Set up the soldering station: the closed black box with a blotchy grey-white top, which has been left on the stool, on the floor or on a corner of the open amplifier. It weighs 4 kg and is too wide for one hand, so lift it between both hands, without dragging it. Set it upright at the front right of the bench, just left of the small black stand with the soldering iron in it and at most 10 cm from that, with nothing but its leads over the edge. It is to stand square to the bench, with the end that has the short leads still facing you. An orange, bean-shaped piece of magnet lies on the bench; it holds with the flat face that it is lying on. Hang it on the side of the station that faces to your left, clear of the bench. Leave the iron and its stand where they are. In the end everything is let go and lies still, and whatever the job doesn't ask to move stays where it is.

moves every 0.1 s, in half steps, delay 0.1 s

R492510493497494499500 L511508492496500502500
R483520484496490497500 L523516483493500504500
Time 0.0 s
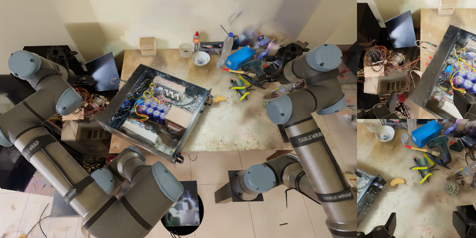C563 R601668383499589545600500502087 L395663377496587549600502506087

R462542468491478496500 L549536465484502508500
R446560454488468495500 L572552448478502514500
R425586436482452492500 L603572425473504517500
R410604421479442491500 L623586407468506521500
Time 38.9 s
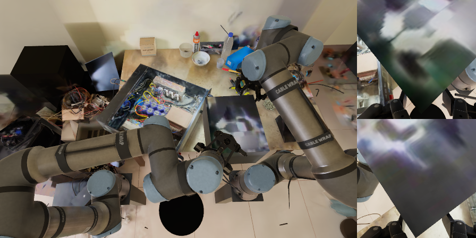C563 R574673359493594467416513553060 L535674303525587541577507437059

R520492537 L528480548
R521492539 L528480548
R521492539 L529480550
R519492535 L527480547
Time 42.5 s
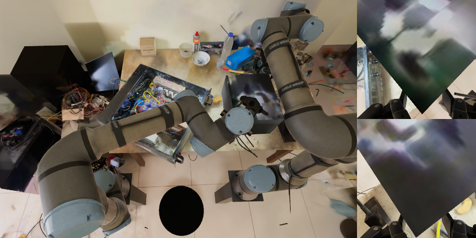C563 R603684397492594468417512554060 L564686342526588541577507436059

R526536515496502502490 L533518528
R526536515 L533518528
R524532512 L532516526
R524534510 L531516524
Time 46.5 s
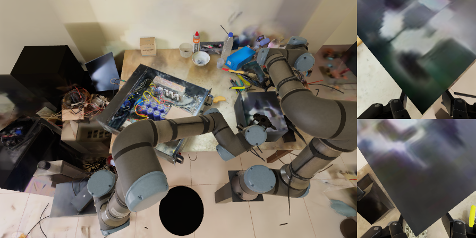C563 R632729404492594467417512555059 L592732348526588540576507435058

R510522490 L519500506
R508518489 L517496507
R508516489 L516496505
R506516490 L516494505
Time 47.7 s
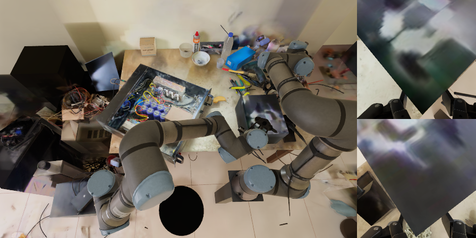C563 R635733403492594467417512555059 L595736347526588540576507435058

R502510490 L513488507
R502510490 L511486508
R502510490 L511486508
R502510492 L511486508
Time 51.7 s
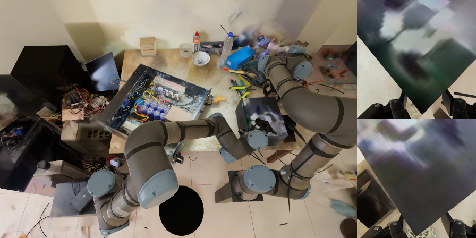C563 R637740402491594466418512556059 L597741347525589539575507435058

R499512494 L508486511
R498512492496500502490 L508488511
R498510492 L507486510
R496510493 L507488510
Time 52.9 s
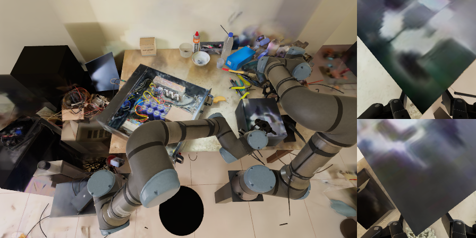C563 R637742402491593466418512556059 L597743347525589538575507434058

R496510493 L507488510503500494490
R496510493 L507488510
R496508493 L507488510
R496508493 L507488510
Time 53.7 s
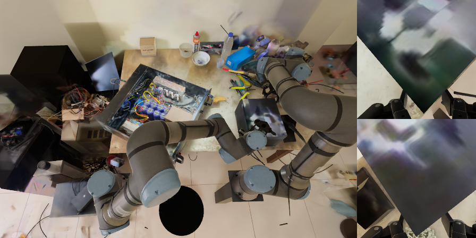C563 R637743403491594466418512555058 L597744347526589538575506434057

hold
R501498502 L499500498
R501498502 L498498496
R501498502500500500479 L498496496
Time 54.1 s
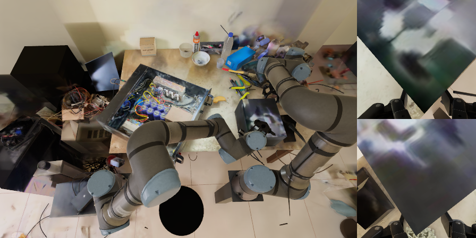C563 R637743403491594466418512556057 L597745347526589538575507434056

R501498502500500500479 L496492493
R500498500500500500480 L496492493
R500500500500500500481 L497492495500500500481
R500500500500500500481 L498494496500500500483
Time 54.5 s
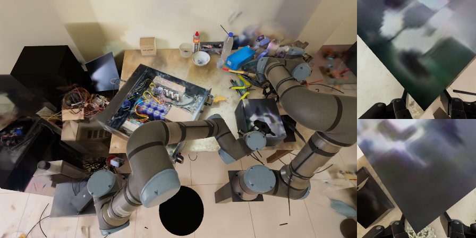C563 R637743403491594466418512555054 L597745346526589538575507434052

L501494497500500500484
L501494497502500499485
L501494497501500497485
R499500498498500501534 L501494497501500497537
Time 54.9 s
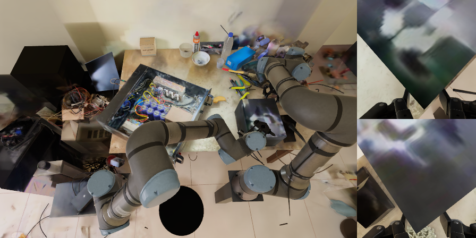C563 R637743403491594466418512556054 L596745346525589538575507434050

R499500498498500501534 L501494497501500497537
R499500498498500501534 L502494499500500500538
R499500498498500501534 L502494499500500500538
R500500500500500500527 L502494499500500500534
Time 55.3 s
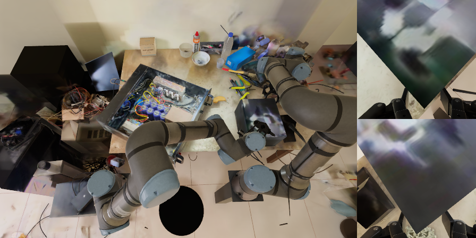C563 R637743403491594466418512555077 L596745346526589538575507434070

R500502500500500500510 L502494499500500500518
L502494499
L502496499
L502496499
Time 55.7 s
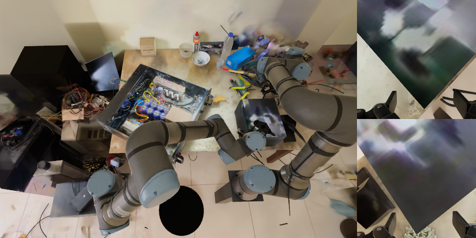C563 R637743403491593466418512555087 L596744346526589538575507434087

hold
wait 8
R503490501 L496488497
R504482503 L495476496
R506462506 L492444493
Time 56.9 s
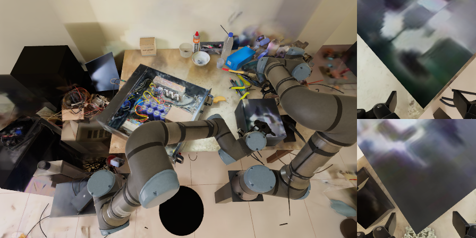C563 R637743403491593466418512555087 L596744346526589538575507434087

R507442510 L487418489
R508416514501502502500 L465380489
R507394517501506502500 L443352492
R480390526502518504500 L401356505
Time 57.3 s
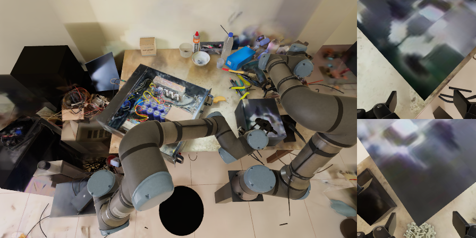C563 R638737404491593465418512556087 L595735345526589538575507434087

R455394535501532506500 L363368519
R422420541501542511500 L334388529
R397446546501548511500 L316404537
R380470548502552512500 L306414540
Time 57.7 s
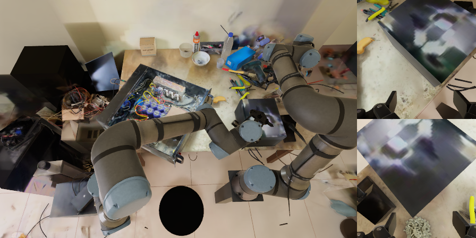C563 R634725407485593467424510564087 L580718347526589538575507434087

R372486548502554512500 L302420542
R366494551502556512500 L298426542
R364502550502556512500 L297430540
R364508550500556513500 L293438538
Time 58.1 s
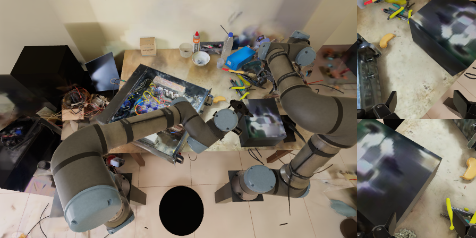C563 R619723413473592473440506580087 L557707352526589538575507434087

R364514550500556513500 L292444534
R367526548500554513500 L287454530
R371536546500554513500 L285462526
R376552544502554512500 L283470523
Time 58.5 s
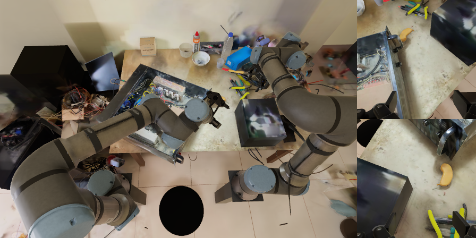C563 R603725419463591481460503592087 L532700357526589538575507434087

R379564542502556512500 L284478520
R389578539503556514500 L283482518
R397588537501556515500 L282484517
R412592531500546513500 L299488514
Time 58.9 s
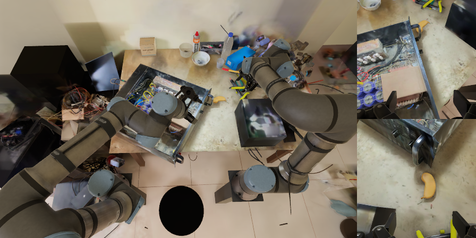C563 R587734425454589493485500599087 L502696360526589538575507434087

R426590526500536509500 L316490512
R442578519501522506500 L348492509
R456566515499514503500 L377494507
R469550510499506503500 L412496504
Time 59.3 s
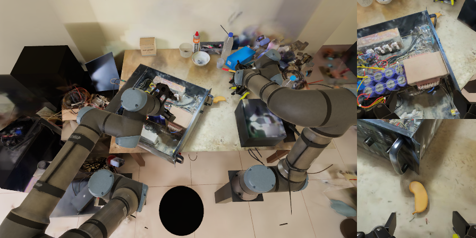C563 R579743428451587499498500600087 L483694362526589538575507434087

R478536505 L436498503
R486524503 L460500501
R492514502 L478502501
R494508501 L488502499
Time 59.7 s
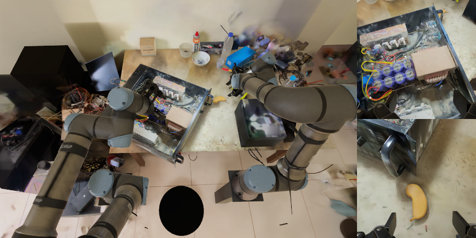C563 R576748429450587500500500600087 L474694362526589538575507434087

R496504502 L496502500
hold
hold
hold
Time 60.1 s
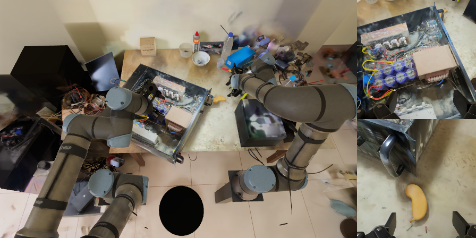C563 R575749429450586500500500600087 L473694362526589538575507434087

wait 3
R496506500502500499480
R492516498502500499480
R484532495502500499480
R477548492
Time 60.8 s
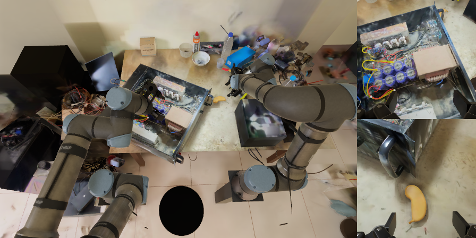C563 R574750429450586500500500600075 L473694362526589538575506434087

R471558493499500498493
R468566492
R474570494
R477574494
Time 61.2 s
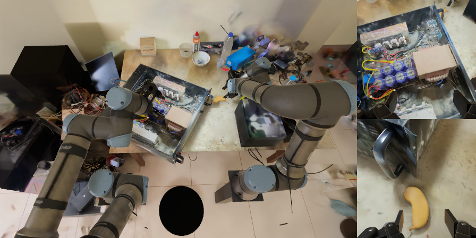C563 R571755429450587500500500600067 L473694362526589538575506434087

R484568495
R491562496
R495552496
R498542496
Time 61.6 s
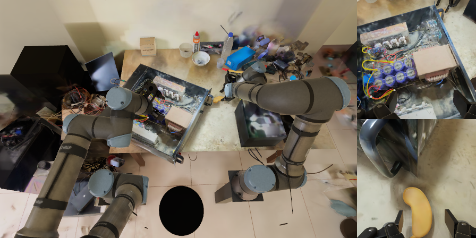C563 R569763429450587500500500600068 L473694362526589538575506434087

R500532496
R501524497
R501516497
R501510497
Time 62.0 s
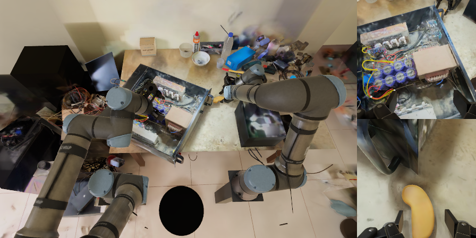C563 R569768428450587500500500600068 L473694362526589538575506434087

R501506497500500500460
R501504497500500500460
R502502499500500500460
hold
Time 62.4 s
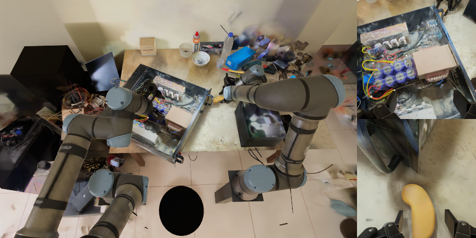C563 R569768428450587500500500600055 L473694362526589538575506434087

R502500499500500500460
R502500499500500500469
R502500499500500500469
R502500499500500500469
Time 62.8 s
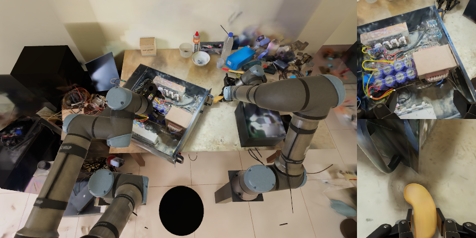C563 R569768428450587500500500600041 L473694362526589538575506434087

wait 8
R500494500
R500488500
R500472500
R500458500
R499436503
R499418503
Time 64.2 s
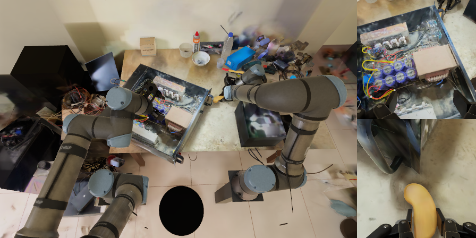C563 R569766428450587500500500600040 L473694362526589538575506434087

R499416503
R499418503
R499440503
R499458503
